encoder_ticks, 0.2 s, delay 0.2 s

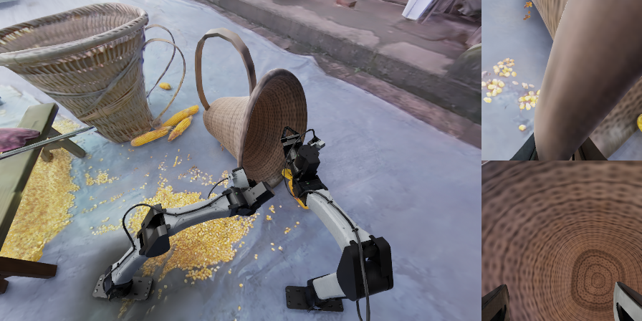R joints 17 87 67 20 10 70, 485 -236 368, 99 12 0, 5 -34 -94, 69. L joints -62 134 123 -45 -55 -74, 379 -75 191, 87 9 -48, 29 -88 37, 20. Camera -86 -66 900, 63 1 -77, 5 -100 2
2237,3039,2812,2278,2159,2840,69,1342,3570,3450,1540,1427,1201,20

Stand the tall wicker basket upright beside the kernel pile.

2218,3002,2687,2314,2135,2941,62,1338,3569,3444,1544,1424,1207,0
